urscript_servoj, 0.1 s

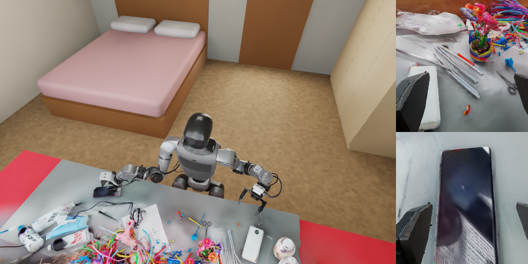R joints -37 -11 -76 -4 -30 70 10, 179 -467 38, 25 -64 -73, -93 -36 0, 80. L joints 18 19 76 -40 -23 48 -80, 160 281 181, 89 -36 -27, -36 -93 5, 80. Camera 664 195 1141, -67 -20 -71, -28 96 0
servoj([-0.6541, -0.1925, -1.3306, -0.0730, -0.5300, 1.2163, 0.1796]) # right
rq_move(0) # right
servoj([0.3095, 0.3380, 1.3302, -0.7063, -0.3950, 0.8349, -1.3937]) # left
rq_move(0) # left

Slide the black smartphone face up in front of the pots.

servoj([-0.6561, -0.1911, -1.3337, -0.0673, -0.5270, 1.2069, 0.1779]) # right
